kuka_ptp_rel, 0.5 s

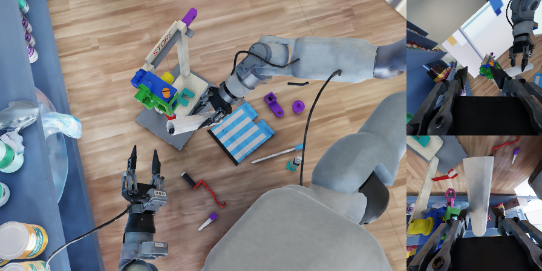R joints -36 9 -23 108 -136 11 42, 376 -201 337, 20 70 -68, -94 33 5, 42. L joints 89 -63 -17 -137 20 1 24, 367 -19 525, 68 -73 -4, -59 -52 -61, 53. Camera 116 44 1433, 19 -20 -96, -72 -69 0

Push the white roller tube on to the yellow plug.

R: PTP_REL {A1 1.69, A2 -2.31, A3 0.87, A4 -3.38, A5 -7.86, A6 -2.54, A7 5.16}
R: GRIP(0.0)
L: PTP_REL {A1 -9.23, A2 -0.16, A3 6.25, A4 -0.70, A5 9.95, A6 7.42, A7 4.48}
L: GRIP(52.6)
